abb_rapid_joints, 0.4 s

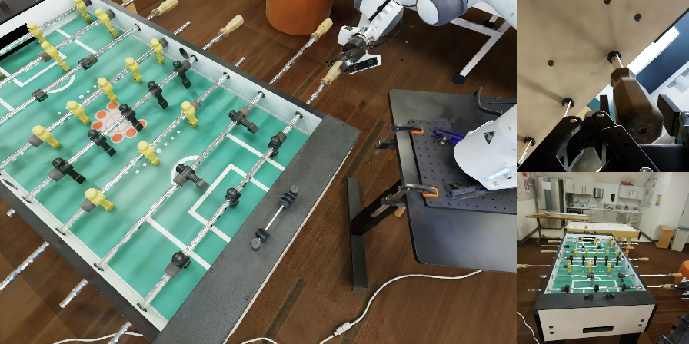R joints -50 79 -29 -74 81 55 -115, 382 -348 74, 53 85 1, -59 36 72, 50. Camera 601 428 763, 3 -45 -89, -100 -8 0
MoveAbsJ [-49.6,79.0,-28.6,-73.5,80.7,55.3,-115.1], vmax, fine, tool0;
g_MoveTo 50.4;

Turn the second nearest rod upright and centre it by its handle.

MoveAbsJ [-50.3,79.7,-28.5,-71.7,79.7,54.9,-116.9], vmax, fine, tool0;
g_MoveTo 53.2;
